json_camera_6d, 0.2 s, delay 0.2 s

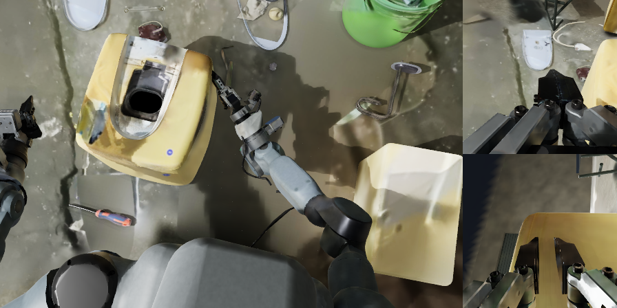R -55 -227 1233, -57 -81 -13, -18 -3 98, 15. L -483 -133 1061, -3 -80 60, 100 -3 0, 0. Camera 1443, 0 -21 -98
{"right": {"position": [-0.055, -0.227, 1.233], "rotation": [0.802, -0.583, 0.129, -0.183, -0.034, 0.983], "gripper": 0.015}, "left": {"position": [-0.483, -0.133, 1.061], "rotation": [-0.017, -0.599, -0.801, 0.999, -0.034, 0.005], "gripper": 0.000}}

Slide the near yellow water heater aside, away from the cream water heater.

{"right": {"position": [-0.049, -0.198, 1.227], "rotation": [0.785, -0.604, 0.136, -0.221, -0.068, 0.973], "gripper": 0.015}, "left": {"position": [-0.483, -0.133, 1.061], "rotation": [-0.017, -0.600, -0.800, 0.999, -0.034, 0.004], "gripper": 0.000}}
